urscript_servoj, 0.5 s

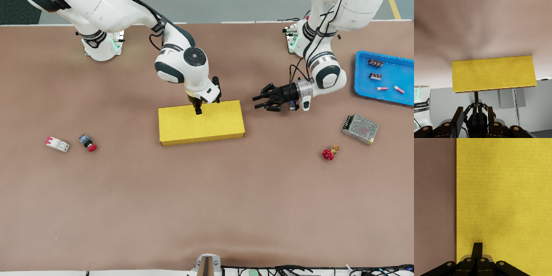R joints 18 34 37 -108 -28 132 -28, 380 -30 79, 0 -1 -100, 99 16 0, 1. L joints -26 17 12 -154 -110 107 -6, 360 225 97, 16 -94 -29, 99 14 7, 36. Camera 875 20 1044, -35 -1 -94, 0 100 -1
servoj([0.3192, 0.5863, 0.6371, -1.8896, -0.4893, 2.3073, -0.4970]) # right
rq_move(253) # right
servoj([-0.4605, 0.2923, 0.2160, -2.6827, -1.9113, 1.8654, -0.1127]) # left
rq_move(154) # left

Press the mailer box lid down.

servoj([0.1669, 0.3809, 0.7288, -2.0202, -0.3531, 2.2612, -0.6078]) # right
rq_move(96) # right
servoj([-0.4628, 0.2837, 0.2146, -2.6875, -1.9132, 1.8693, -0.1159]) # left
rq_move(0) # left
